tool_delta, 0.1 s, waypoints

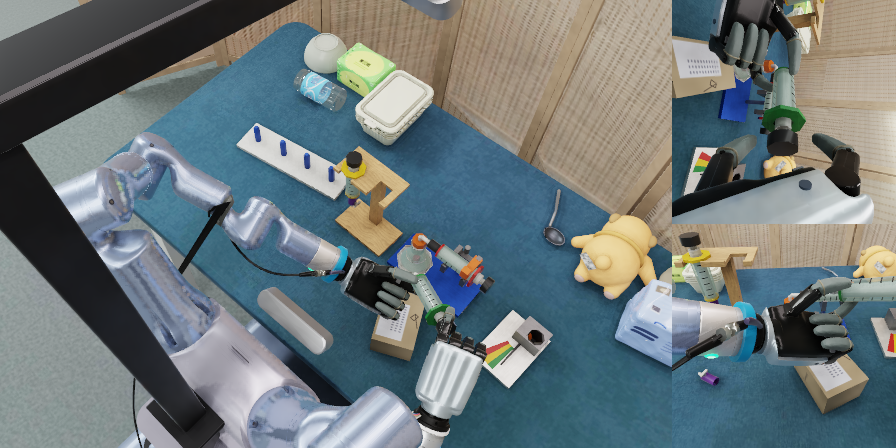R 181 969 377, 20 40 90, 16 -91 37, 57, tips 3 62 133, 5 139 141, -7 87 84, -25 86 81, -44 91 80. L 148 1000 467, 77 -56 -29, 56 82 -10, 30, tips -1 69 136, 1 122 144, 11 83 87, 29 84 82, 48 90 80. Camera 1196, 0 86 51, 100 0 0

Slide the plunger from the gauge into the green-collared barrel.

R469501494521498515508t500501500i500499500r500500500l500500500 L499500500501500501470t500499500i500499500r500500500l500500500
